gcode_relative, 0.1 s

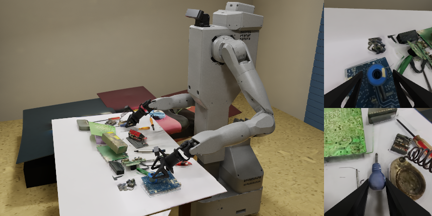R 504 -280 28, 69 -27 -67, -36 -93 1, 37. L 558 439 74, 73 -29 -61, -27 -95 13, 65. Camera 991 1686 888, -33 -88 -34, -93 36 0

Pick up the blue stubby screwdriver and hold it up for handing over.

T1 G91 G1 X1.0 Y3.8 Z7.9 A0.0 B-0.2 C1.6 S24.5
T2 G91 G1 X-3.5 Y-0.2 Z6.1 A0.0 B0.0 C-0.2 S66.1
